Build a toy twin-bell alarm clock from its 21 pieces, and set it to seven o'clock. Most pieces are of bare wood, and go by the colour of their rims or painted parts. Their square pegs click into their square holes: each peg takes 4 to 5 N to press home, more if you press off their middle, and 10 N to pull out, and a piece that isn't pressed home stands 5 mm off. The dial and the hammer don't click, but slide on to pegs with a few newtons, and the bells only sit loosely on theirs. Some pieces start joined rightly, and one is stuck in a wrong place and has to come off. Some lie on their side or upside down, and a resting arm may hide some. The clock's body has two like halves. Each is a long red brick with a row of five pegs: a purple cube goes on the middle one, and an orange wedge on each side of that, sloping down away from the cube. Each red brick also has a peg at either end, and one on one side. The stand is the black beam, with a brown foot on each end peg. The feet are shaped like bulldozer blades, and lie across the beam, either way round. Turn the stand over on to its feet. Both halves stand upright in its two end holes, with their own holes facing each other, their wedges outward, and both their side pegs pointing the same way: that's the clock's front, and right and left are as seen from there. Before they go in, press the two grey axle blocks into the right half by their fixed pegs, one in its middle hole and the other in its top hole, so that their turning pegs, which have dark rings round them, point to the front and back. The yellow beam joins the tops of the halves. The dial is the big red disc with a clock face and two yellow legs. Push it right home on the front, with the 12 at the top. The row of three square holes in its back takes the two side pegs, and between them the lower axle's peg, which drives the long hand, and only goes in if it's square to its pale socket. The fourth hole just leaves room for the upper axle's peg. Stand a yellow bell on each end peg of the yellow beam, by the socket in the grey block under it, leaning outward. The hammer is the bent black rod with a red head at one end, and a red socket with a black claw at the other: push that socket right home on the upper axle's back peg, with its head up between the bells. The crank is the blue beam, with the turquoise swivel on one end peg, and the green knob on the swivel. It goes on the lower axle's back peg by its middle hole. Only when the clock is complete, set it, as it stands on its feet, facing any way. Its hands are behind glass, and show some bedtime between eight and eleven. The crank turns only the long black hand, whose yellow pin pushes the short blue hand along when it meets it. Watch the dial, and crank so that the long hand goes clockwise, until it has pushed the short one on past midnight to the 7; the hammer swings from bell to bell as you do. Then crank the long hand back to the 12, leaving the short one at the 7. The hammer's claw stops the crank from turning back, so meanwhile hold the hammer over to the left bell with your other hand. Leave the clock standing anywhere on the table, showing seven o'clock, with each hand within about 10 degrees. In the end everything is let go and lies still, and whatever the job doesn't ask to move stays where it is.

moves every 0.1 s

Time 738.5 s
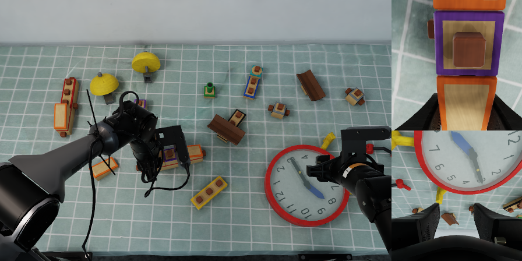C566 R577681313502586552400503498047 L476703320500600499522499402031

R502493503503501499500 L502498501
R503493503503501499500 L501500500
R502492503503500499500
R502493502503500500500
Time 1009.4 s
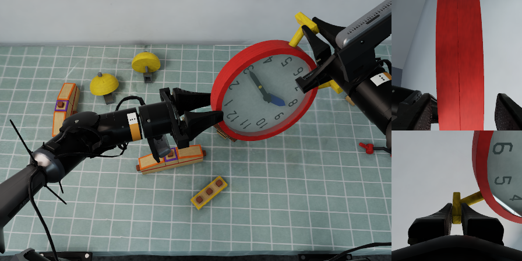C566 R549609345460519590419540456012 L514638323596509526472536589045

R502497502
R502498502
R502498501
R502498501
R502498501
R502498501
R502498501
R502498501 L502501499499500499500
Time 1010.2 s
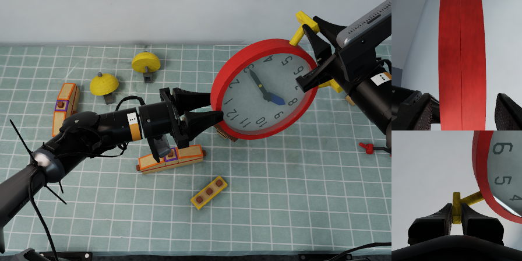C566 R549609346460518590419540456012 L514638323596509526472537589045

R502498501 L505503498498500498500
R502498501 L505504498
R502498501 L506504499
R502498501 L507505500
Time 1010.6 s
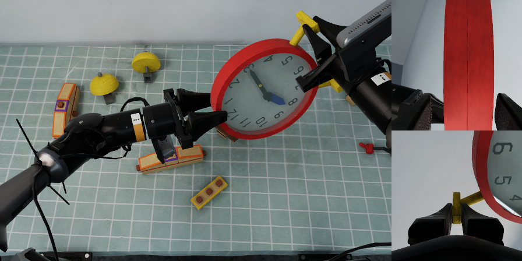C566 R549609346460518590419540457012 L516638323596508526473538588045

R502499501 L508505501
R501499501 L505503501
L505501502
L506500502
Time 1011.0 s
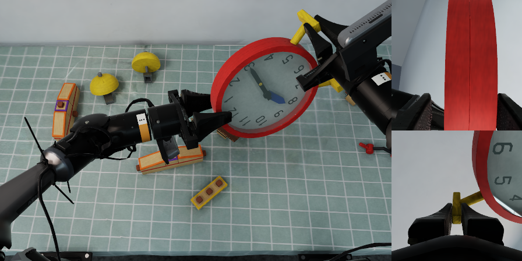C566 R550608346461517590418539457012 L518639323596508526473539588045

L508500502
L509501502
L507501502
L506501502
